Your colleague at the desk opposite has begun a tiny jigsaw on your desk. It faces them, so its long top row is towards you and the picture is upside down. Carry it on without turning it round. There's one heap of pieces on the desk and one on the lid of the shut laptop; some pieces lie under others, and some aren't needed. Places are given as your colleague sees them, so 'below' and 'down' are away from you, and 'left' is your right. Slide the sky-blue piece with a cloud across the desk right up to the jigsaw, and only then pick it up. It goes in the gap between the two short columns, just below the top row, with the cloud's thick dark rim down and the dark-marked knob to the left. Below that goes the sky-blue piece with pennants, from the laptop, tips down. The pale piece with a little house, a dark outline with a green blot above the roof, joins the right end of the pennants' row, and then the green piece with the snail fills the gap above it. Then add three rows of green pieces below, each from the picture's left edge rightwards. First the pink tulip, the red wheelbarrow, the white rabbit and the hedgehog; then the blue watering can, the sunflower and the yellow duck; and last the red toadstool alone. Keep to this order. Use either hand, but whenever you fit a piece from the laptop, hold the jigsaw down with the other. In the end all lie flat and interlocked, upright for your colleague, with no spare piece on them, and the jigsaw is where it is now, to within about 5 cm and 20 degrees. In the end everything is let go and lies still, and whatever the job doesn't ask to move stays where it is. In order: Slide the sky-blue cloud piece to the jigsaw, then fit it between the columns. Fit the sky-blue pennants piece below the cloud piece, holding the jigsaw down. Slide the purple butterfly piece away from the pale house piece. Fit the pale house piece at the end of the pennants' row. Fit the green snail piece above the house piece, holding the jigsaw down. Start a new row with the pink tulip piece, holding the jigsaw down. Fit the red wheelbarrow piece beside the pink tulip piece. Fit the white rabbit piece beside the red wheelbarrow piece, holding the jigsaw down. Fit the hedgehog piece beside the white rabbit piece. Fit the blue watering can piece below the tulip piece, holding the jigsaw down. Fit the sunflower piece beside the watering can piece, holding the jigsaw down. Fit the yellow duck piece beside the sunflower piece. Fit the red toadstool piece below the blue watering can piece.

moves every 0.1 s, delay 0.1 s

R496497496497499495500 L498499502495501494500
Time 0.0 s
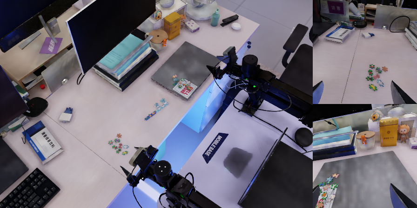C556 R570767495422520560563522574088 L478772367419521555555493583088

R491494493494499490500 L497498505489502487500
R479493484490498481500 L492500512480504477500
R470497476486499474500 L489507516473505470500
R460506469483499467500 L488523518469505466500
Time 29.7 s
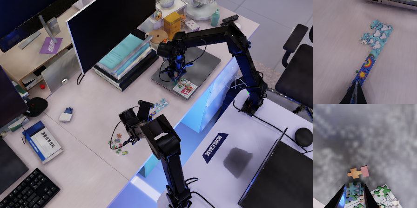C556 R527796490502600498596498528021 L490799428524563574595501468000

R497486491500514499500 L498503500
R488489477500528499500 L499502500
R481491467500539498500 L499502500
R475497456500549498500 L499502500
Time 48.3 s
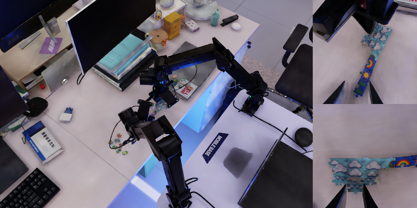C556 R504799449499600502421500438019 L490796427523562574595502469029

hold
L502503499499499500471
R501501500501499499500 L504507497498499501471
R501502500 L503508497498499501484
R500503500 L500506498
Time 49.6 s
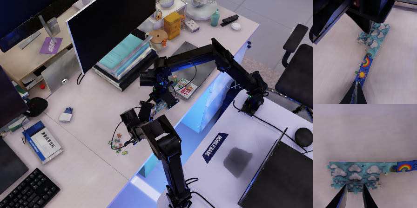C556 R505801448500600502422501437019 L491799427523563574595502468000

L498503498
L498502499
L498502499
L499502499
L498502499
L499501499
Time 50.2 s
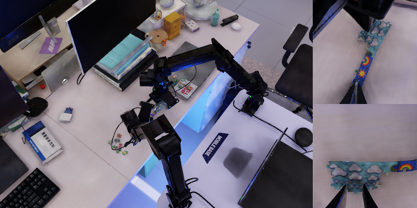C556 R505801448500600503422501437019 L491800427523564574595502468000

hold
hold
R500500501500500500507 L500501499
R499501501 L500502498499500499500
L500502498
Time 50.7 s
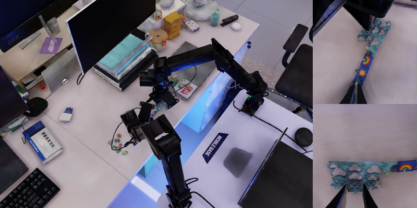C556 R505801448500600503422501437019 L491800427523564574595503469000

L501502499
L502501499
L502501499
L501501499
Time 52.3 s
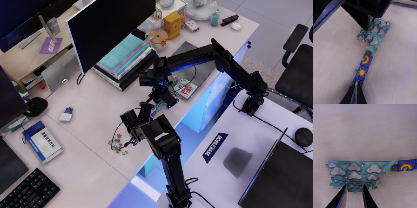C556 R504801449499600503422501437019 L491800426523564574595502469000

L500501499
hold
L500501499
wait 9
R500500500500500500514
hold
R500500500500500500496
R500500500500500500491
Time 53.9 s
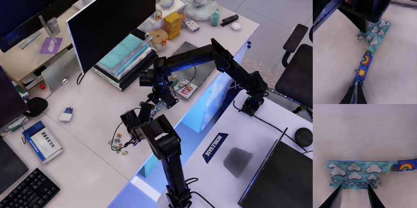C556 R504801449499600503422501438029 L491800426523564574595502469000

R500500500500500500495
hold
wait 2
R500496500
R500491500
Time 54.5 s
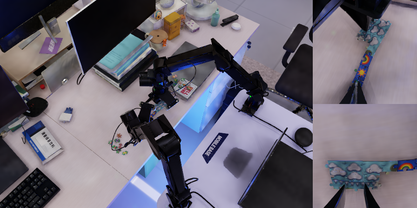C556 R504801449499600503422501438022 L491800426523564574595502469000

R500493500
R500496500
R500498500
R500498500
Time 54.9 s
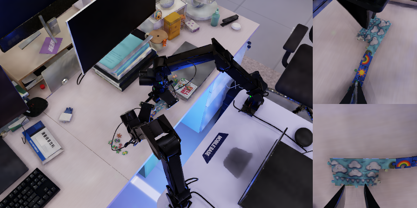C556 R504800449500600503422502438022 L491800426523564574595502469000

hold
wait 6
L497497504502500501500
L494494509504500503500
L492489512507500505500
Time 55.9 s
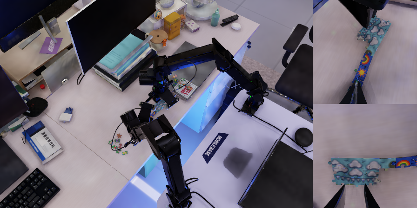C556 R504799449500600503422502438022 L491800426523564574595502469000

L490484515509499506500
L491483513509500505500
L495482512508501504500
L498483510508502503500
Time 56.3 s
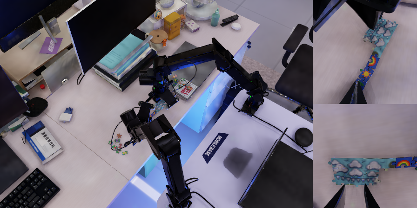C556 R504799449500600503422502438022 L489799428519563575595506470000

L498484510507502502500
L498485510507502502500
L498485510507502502500
L498485510507502502500
L498485510507502502500
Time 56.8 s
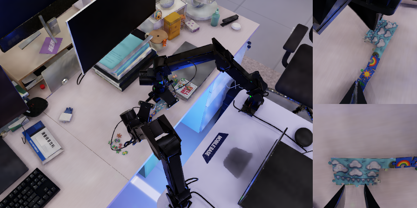C556 R504799449500600503422502438022 L489799428519563576595507471000

L499488508506502501500
L500492505504501500500
L501496502
L500498501
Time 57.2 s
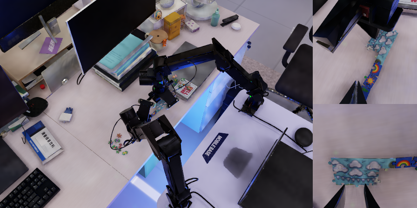C556 R504799449500600503422502438022 L489796430519559578595510470000

hold
hold
R500495500500510501500 L495496495494499501535
R500491500500521500500 L490492490489498503535
R501488501500530500500 L475494474477495506526
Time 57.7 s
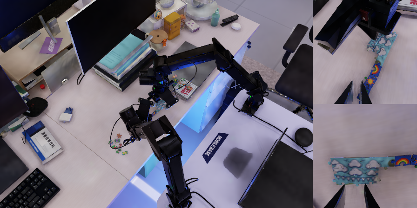C556 R504798449499600503418501443022 L488794430519561577595509470018

R502489501500534500500 L462499460468493507507
R504491502500538500500 L451506444460492508500
R504490503500542500500 L448510436456493507500
R505490504500545501500 L452516437455493506500
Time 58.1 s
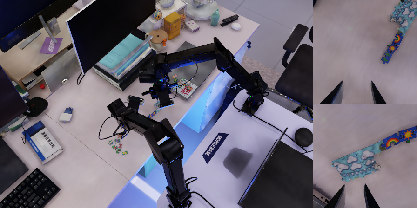C556 R503795450502600504402502482022 L473789418506585552596509475034

R507491505500548501500 L458518441457494504500
R508492507500550501500 L473520456467496503500
R510493507499552500500 L485522469476497501500
R511494507499555500500 L494515482486498500500
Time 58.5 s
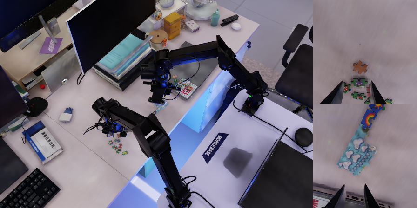C556 R503791455503600504408501539022 L458793403498599511598504479034

R512495507499557500500 L498507490493499500500
R512495508499558501500 L500501494496500500500
R513496508499559501500 L500501495497500500500
R513496509499561501500 L501501495497500500500
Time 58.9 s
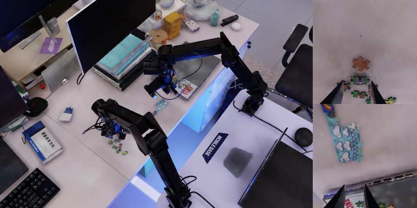C556 R508789462506600503454500589022 L457795401498600504598503480034

R512497509499562501500 L501502495497500500500
R513497509500562501500 L501502496
R513498510500562502500 L501502497
R513498510500563502500 L501501498
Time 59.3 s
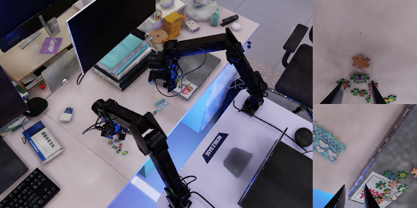C556 R517787469507600500527498596022 L457795401498600502598502479034

R512499510500563502500
R512499510500563502500
R512500510500562501500
R510500510500561501500
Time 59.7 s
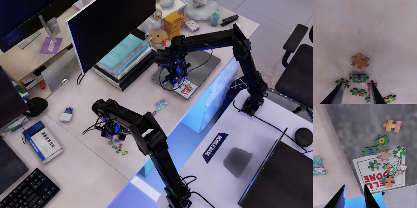C556 R527786474506600498587496550022 L457795400498600502598502479034

R510501510500561501500
R510502509500559502500
R510502509500558502500
R508502508500556501500
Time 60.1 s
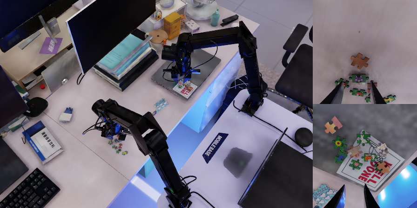C556 R536786475503600497598496479022 L457795400498600502598502479034

R507502508500555501500
R506503507500552501500
R505503506500551500500
R504504505500548500500
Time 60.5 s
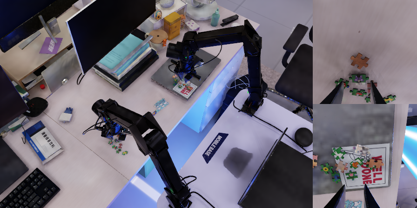C556 R540787475501600497564497423022 L457795400498600502598502479034

R504505505500545500500
R503505505501542500500
R502505504501539500500
R501505503501535500500
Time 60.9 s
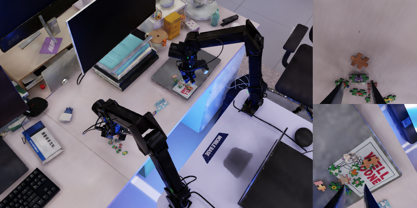C556 R541788473500600498516498401022 L457795400498600502598502479034

R500505502501532500500
R499504502501520500500
R499502502500509500500
R499502501
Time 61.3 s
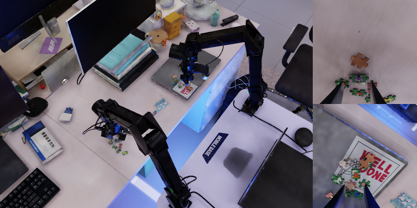C556 R540789472500600499484499401022 L457795400498600502598502479034

R500502501
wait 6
L501500501
L502500502
L502502502
L501504501
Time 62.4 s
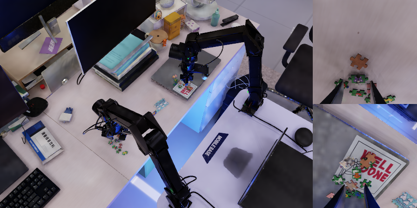C556 R540789472500600499482499402022 L458795400498600501598502479034

L500506501
L499507501
L500505501
L500503501
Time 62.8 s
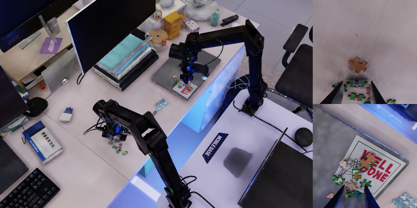C556 R540789472500600499482499402022 L458797400498600501598502479034

hold
hold
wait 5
L500500500501500500487
L500499500501500500487
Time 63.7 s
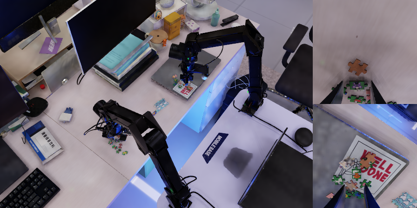C556 R540789472500600499482499402022 L458798401498600502598502479032

L500499500501500500492
L500498500500500500495
L500498500500500500495
L500499500500500500495
L499493500500500500505
L499487500
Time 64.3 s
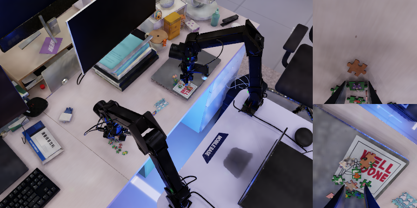C556 R540789472500600499482499402022 L458798401498600501598502479027

L510488500
L521492499
L528499498
L527504499
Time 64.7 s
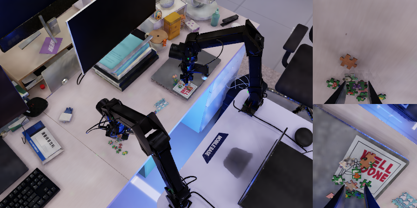C556 R540789472500600499482499402022 L463794400499600501598502479027

L515505500
L504504502
L499504502
L499505501
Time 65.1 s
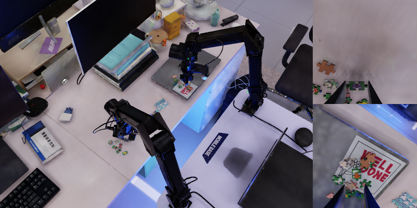C556 R540789472500600499482499402022 L468795400498600502598502479027

L499506499
L499506499
L500505499
L500504500
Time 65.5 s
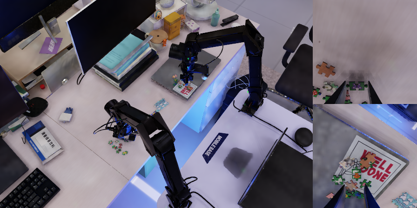C556 R540789472500600499482499402022 L468797400498600502598502479027

L500503500
L499503499
L499503499
L500503499
L500502500
hold
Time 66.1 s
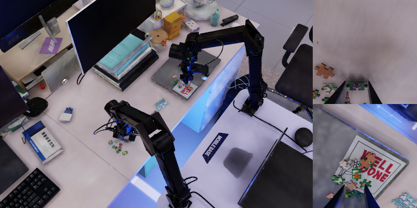C556 R540789472500600499482499402022 L468797400498600502598502479027

hold
hold
hold
L499500500500499500514
hold
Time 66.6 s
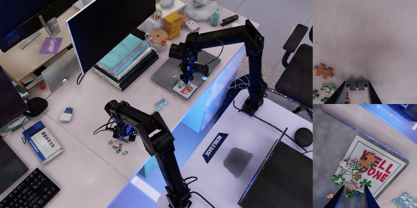C556 R540789472500600499482499402022 L468798400498600502598502479028

L500500500500500500496
L500499500500500500491
L500499500500500500495
hold
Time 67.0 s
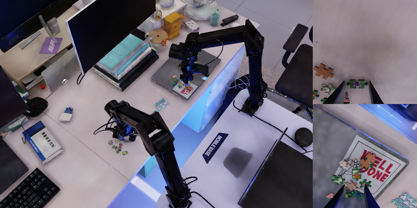C556 R540789472500600499482499402022 L468798400498600502598502480029

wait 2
L500494500
L500489500
L500491500
L501495499
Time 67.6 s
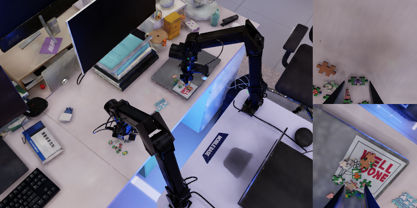C556 R540789472500600499482499402022 L468796400498600501598502480029

L500498500
L500498500
L500498500
L500498500
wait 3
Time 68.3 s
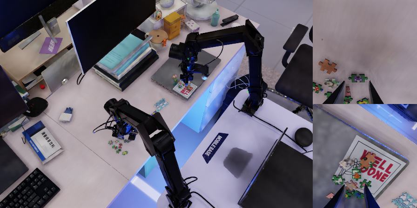C556 R540789472500600499482499402022 L468795400498600501598502480029

hold
L499498500500507500500
L498497500500513500500
L495497500500527500500
L492497500500538500500
L488498499499549500500
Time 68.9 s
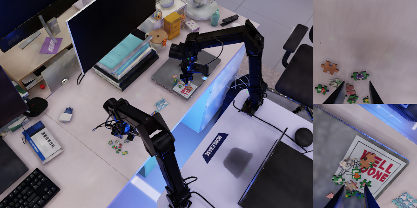C556 R540789472500600499482499402022 L466794400498600502592502460029

L487501499499556500500
L487504499498560500500
L487504499498561500500
L489505499499557500500
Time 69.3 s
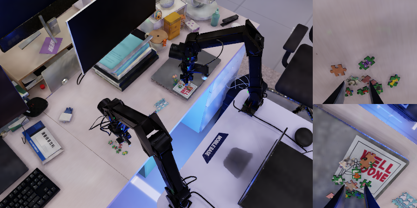C556 R540789472500600499482499402022 L460793401500600502548502412029

L491505499499552500500
L494507500499539499500
L496508501500528499500
L499506501500515499500
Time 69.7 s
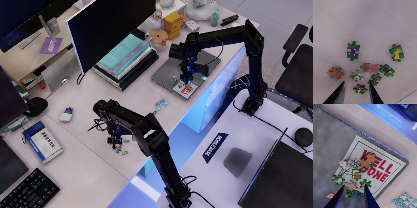C556 R540789472500600499482499402022 L456794401501600501494501400029

L501504502500507499500
L502504501
L502504501
L502503501
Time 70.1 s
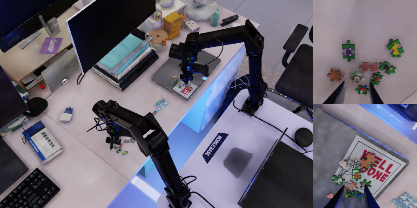C556 R540789472500600499482499402022 L455795402501600501486502401029

L502503501
L501502500
hold
hold
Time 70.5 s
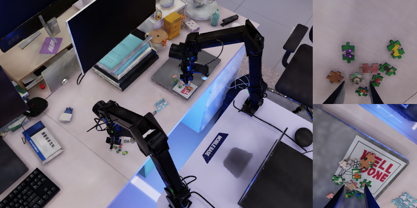C556 R540789472500600499482499402022 L456795402502600501485502401029

hold
L501503500
L501506501501499499500
L501508500
L501508500
L500505500
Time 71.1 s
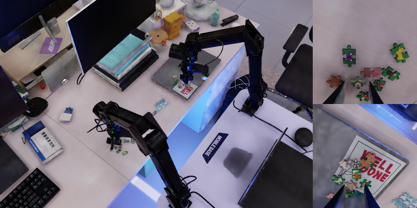C556 R540789472500600499482499402022 L456797402503600502485503401029

L500502500
hold
hold
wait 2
L500501500500500500484
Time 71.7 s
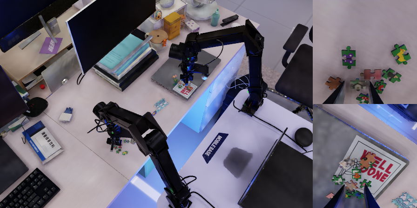C556 R540789472500600499482499402022 L456798402503600502485503401029

L500500499500500500484
L500500500500500500490
L500500500500500501495
L500500500500500501495
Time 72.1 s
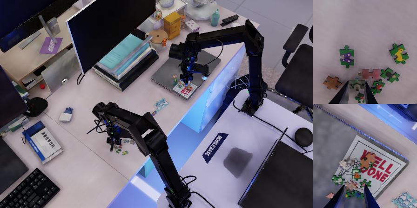C556 R540789472500600499482499402022 L456798402503600502485503401019

L500500500500500501495
L500500500499500500505
hold
L500498500
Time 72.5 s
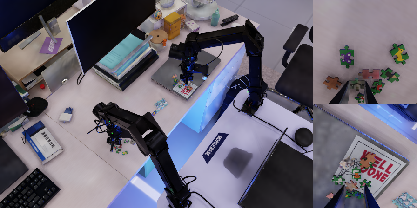C556 R540789472500600499482499402022 L456798402503600502485503401019

L500496500
L500492500
L500489499
L504486504500503500500
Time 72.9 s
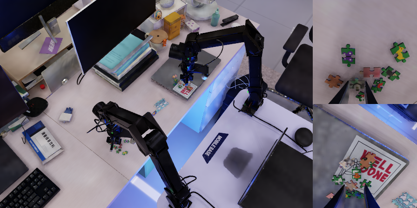C556 R540789472500600499482499402022 L456797402503600502485502401019

L508483508500506500500
L521482524500513501500
L532484535500518501500
L546489550500523500500
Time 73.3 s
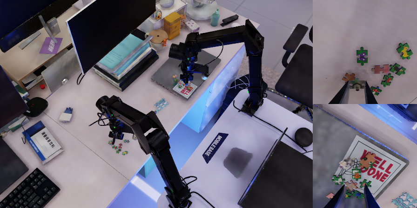C556 R540789472500600499482499402022 L461793408503600502475502403019

L552494557500525500500
L556498561499526500500
L556499561499526500500
L547502551499524500500
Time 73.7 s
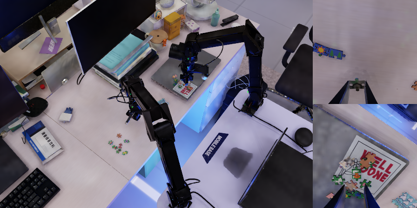C556 R540789472500600499482499402022 L481791433503600502445504416019

L540504542498522500500
L525506526498516501500
L514508513498511501500
L504504504499506501500
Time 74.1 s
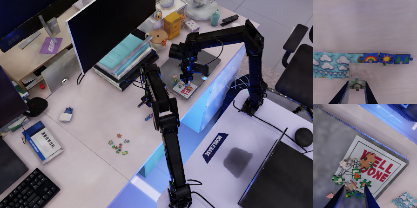C556 R540789472500600499482499402022 L496794449504600501426504433019

hold
L497497499
L498497499
L498497499
